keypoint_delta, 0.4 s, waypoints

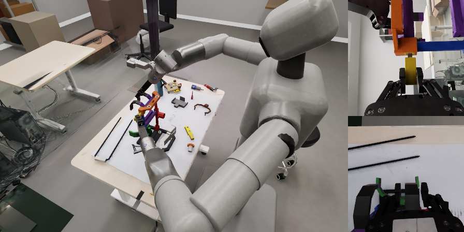R -171 575 766, -56 80 24, 40 1 92, 30. L -159 590 599, -38 -1 92, -2 100 0, 16. Camera 844, 0 69 72, 100 0 0

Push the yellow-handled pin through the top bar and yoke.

R500500500498500496502500504 L504500508501494501500506501
